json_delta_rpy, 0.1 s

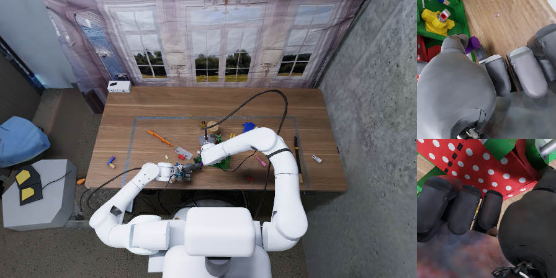R 524 55 68, -2 -9 -100, -98 21 1, 78, tips -78 -118 234, -76 -211 234, -26 -135 139, -12 -144 129, 5 -151 122. L 417 70 56, 5 -96 -27, 0 27 -96, 14, tips -65 157 216, -66 180 217, -32 147 125, -13 153 117, 9 153 118. Camera -107 31 1335, 48 0 -88, 1 -100 1

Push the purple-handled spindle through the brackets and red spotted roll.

{"right": {"grip": 0.38}, "left": {"position": {"x": 3.4, "y": -0.8, "z": 0.0}, "grip": 0.00}}
